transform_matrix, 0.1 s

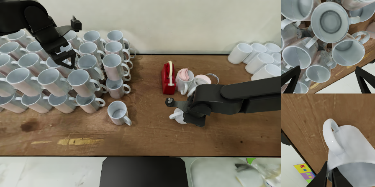R 380 -171 107, -3 -7 -100, 93 -36 0, 7. L 559 305 262, 6 4 -100, -73 -69 -7, 99. Base. Camera 217 26 593, 50 0 -87, 0 -100 0
right matrix: 0.358 0.933 -0.030 0.380 0.930 -0.359 -0.073 -0.171 -0.079 -0.001 -0.997 0.107; gripper: 0.007
left matrix: 0.686 -0.725 0.056 0.559 -0.727 -0.685 0.043 0.305 0.007 -0.070 -0.998 0.262; gripper: 0.099
base: 0.000 0.000 0.000

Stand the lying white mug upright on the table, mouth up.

right matrix: 0.292 0.952 -0.098 0.385 0.940 -0.304 -0.155 -0.172 -0.178 -0.047 -0.983 0.108; gripper: 0.000
left matrix: 0.686 -0.725 0.056 0.559 -0.727 -0.685 0.043 0.305 0.008 -0.070 -0.998 0.262
